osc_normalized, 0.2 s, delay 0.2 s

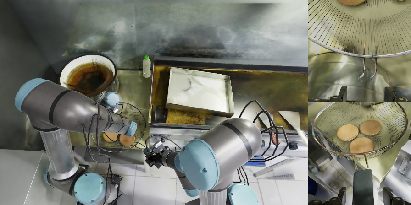R 212 73 174, 33 48 -81, 71 -69 -12, 60. L 527 420 181, 40 47 -79, -76 65 0, 61. Camera -82 42 1213, 52 3 -86, 6 -100 0

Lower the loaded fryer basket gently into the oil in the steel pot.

[0.007, 0.011, -0.022, 0.000, 0.000, 0.000, -0.34, 0.030, 0.036, -0.058, 0.000, 0.000, 0.000, -0.41]
